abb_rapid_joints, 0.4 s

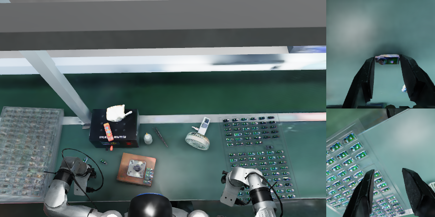R joints -85 -113 94 -13 -14 -58 55, 154 -280 109, -1 0 -100, 41 91 -1, 36. L joints -78 89 -92 5 73 -67 -7, 204 296 12, -1 1 -100, 10 99 1, 32. Camera 37 -34 1119, 40 1 -92, -1 -100 -1
T_ROB_R: MoveAbsJ [-84.9,-113.1,94.2,-13.0,-14.4,-58.4,54.6], vmax, fine, tool0;
T_ROB_R: g_MoveTo 36.1;
T_ROB_L: MoveAbsJ [-78.2,89.2,-91.7,5.0,72.5,-66.7,-7.0], vmax, fine, tool0;
T_ROB_L: g_MoveTo 32.1;

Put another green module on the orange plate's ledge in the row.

T_ROB_R: g_MoveTo 36.5;
T_ROB_L: MoveAbsJ [-88.1,92.1,-88.6,4.1,60.8,-79.3,-17.5], vmax, fine, tool0;
T_ROB_L: g_MoveTo 27.4;
